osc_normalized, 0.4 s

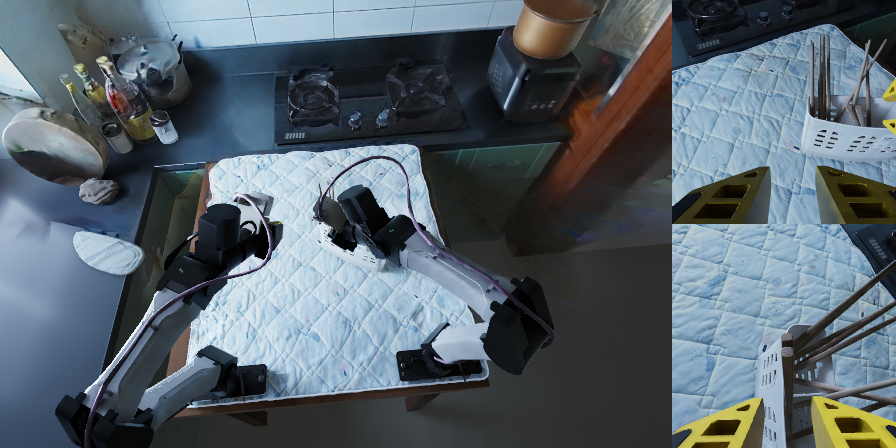R 295 -39 226, 62 41 -67, 75 -55 36, 24. L 267 106 291, 75 -44 -50, -48 -87 6, 23. Camera -190 -18 958, 55 -2 -83, -8 -100 -3

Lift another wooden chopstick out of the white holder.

[0.079, 0.051, -0.102, -0.015, 0.015, 0.008, 0.50, 0.000, 0.000, 0.000, 0.000, 0.000, 0.000, 0.49]
